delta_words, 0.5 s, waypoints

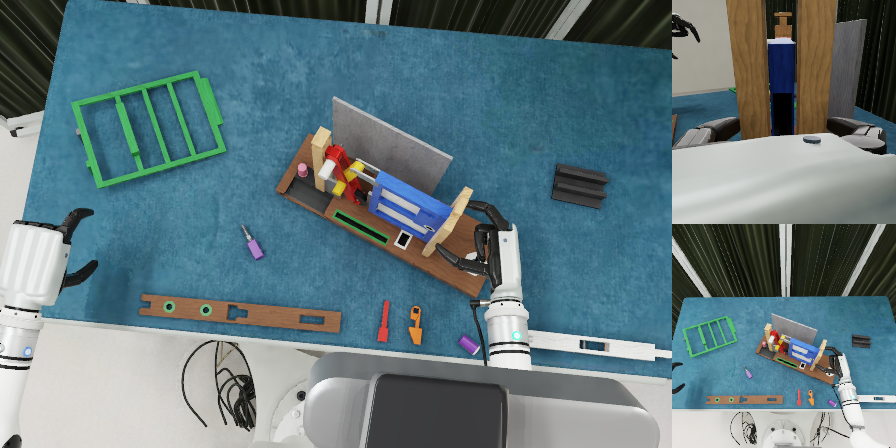R 179 942 198, -87 1 49, 49 1 87, 67, tips -8 60 134, -8 145 141, -15 90 84, -33 89 79, -52 94 76. L -368 917 174, 38 79 49, 8 -55 83, 73, tips -7 48 137, -7 138 145, 6 84 87, 23 85 82, 42 91 79. Camera 1118, 0 98 21, 100 0 0

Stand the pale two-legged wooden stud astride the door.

R left 23 down 1 away 13 tipaway 0 close 48t500500500i500500500m500500500r500500500 L right 0 tipaway 0 open 4t500501500i500500500
